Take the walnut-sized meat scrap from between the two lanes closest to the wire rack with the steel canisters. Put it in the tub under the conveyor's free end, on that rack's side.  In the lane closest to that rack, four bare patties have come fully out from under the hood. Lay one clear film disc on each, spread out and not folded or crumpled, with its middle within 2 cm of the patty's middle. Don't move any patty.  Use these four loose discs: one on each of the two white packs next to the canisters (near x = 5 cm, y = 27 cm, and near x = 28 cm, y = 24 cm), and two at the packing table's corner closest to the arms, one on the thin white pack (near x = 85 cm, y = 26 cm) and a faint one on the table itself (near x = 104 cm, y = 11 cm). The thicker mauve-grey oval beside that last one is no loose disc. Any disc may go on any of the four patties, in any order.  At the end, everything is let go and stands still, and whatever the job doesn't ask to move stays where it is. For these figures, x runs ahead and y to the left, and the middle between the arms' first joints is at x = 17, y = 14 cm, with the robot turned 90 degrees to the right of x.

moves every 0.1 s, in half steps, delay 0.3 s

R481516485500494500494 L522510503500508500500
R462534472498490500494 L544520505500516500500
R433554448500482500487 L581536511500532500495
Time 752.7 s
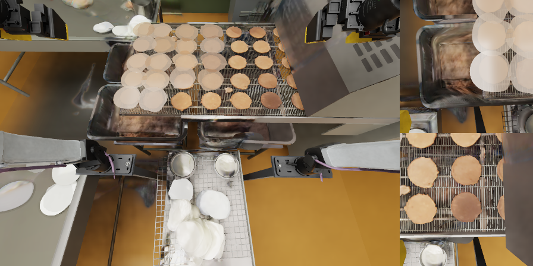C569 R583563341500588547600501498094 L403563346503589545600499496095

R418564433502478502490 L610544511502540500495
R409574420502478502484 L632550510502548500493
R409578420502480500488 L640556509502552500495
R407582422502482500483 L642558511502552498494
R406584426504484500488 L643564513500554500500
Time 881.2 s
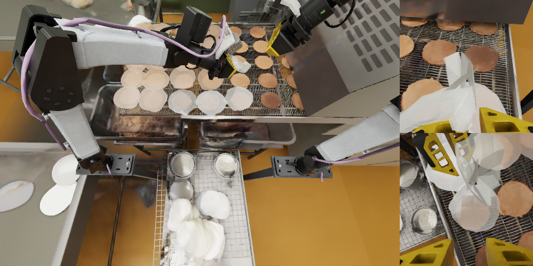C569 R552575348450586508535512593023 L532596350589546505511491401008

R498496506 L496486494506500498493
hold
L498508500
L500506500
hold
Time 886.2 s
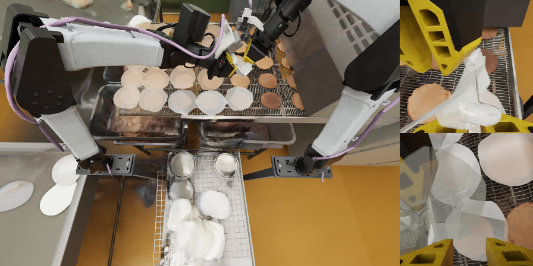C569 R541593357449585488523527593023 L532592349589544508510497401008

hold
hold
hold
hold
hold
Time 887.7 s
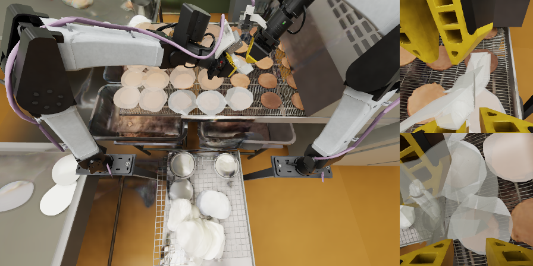C569 R542590355451586486523529593023 L532592349589544508510497401008

R510488501
R508496502
R508496504
R508496504
R508496504
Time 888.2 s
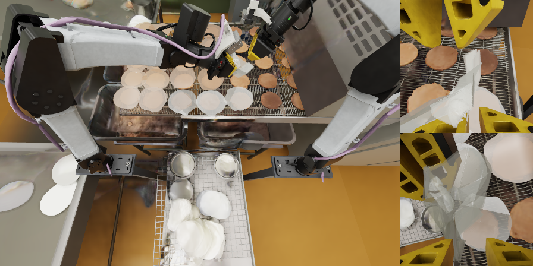C569 R542586354450586488523526594023 L532592349589544508510497401008

R506496506
R502496504
R500496504
R498496502
hold
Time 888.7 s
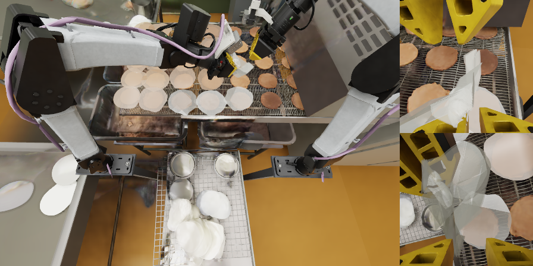C569 R544586354450586488523526594023 L532592349589544508510497401008

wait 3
R498502494
R497502488
R495506486
R493512484
R489514485
R487516485
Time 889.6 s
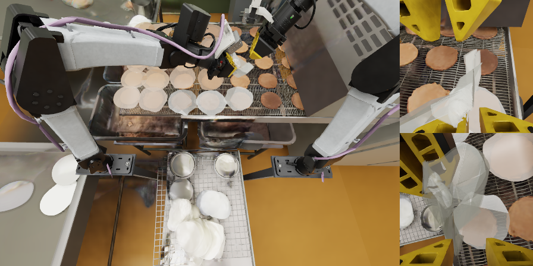C569 R544586354450586488522526594023 L532592349589544508510497401008

R487516485
R487516483
R487510483
R489506481
R491502483
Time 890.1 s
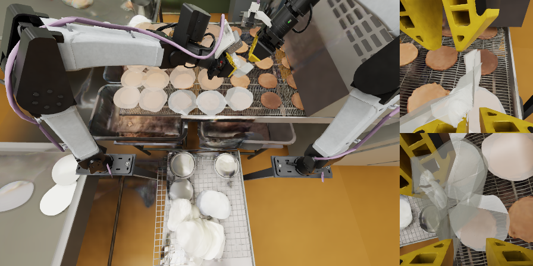C569 R543589354450586489523526594023 L532592349589544508510497401008

R491502483
R491502485
R491502485
R493502488
R496502494
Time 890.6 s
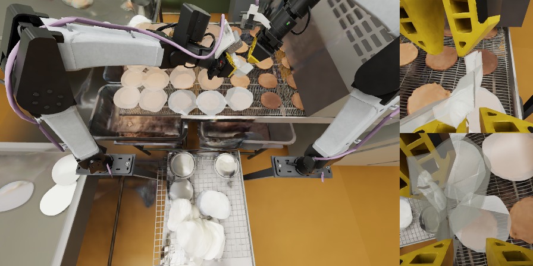C569 R543589354450586489523526594024 L532592349589544508510497401008

hold
hold
hold
hold
hold
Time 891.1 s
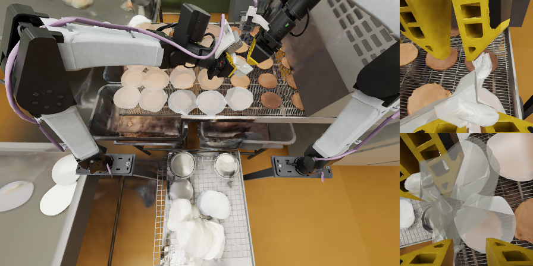C569 R542589352450586488523527594024 L532592349589544508510497401008

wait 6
R500502502
R502502504
R504504506
R505504508
R505504508
R503504508
R504504506
R504504506
R502504506
R502504506
R502504504
R500504504
R500504504
R500504504
R500502504
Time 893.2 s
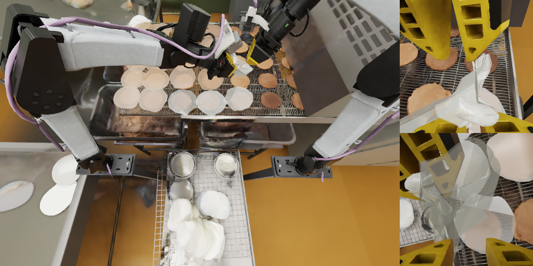C569 R542590352450586488522526594024 L532592349589544508510497401008

hold
hold
hold
hold
hold
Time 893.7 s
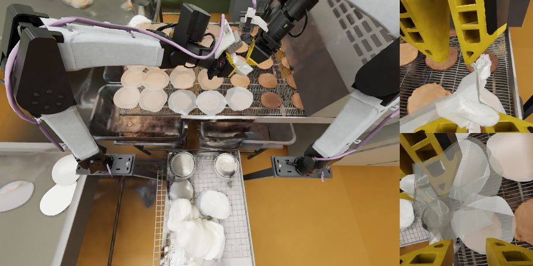C569 R542590353450586488522527594024 L532592349589544508510497401008

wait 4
R502500504
R503500508
R503502510
R503502508
R503502508
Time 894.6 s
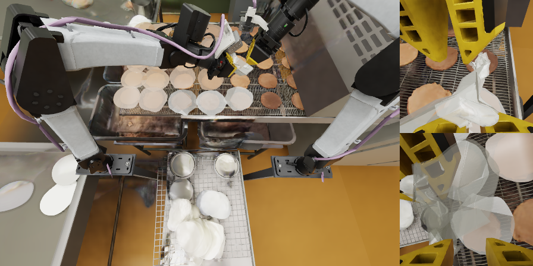C569 R542590353450586488523526594024 L532592349589544508510497401008

R503502508
R504502504
hold
hold
R500500496
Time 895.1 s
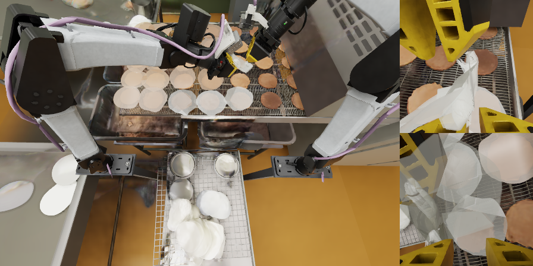C569 R542590356450586489523525594024 L532592349589544508510497401008

R500500496
hold
hold
hold
hold
